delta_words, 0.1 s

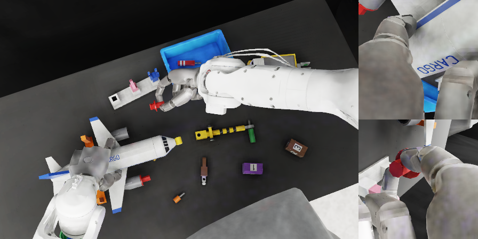R -50 881 223, -58 60 -55, 14 -60 -79, 12, tips -38 -89 191, -36 -106 191, -19 -80 96, 0 -82 92, 20 -87 81. L -175 906 74, 13 99 4, -30 0 95, 53, tips -48 71 199, -48 136 200, -17 78 100, 1 80 93, 21 83 84. Camera 998, 0 98 20, 100 0 0

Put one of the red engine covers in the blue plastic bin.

R right 28 down 12 away 54 tipaway 8 ccw 2 tipright 4 close 12 L right 0 close 43t500500500i500500500
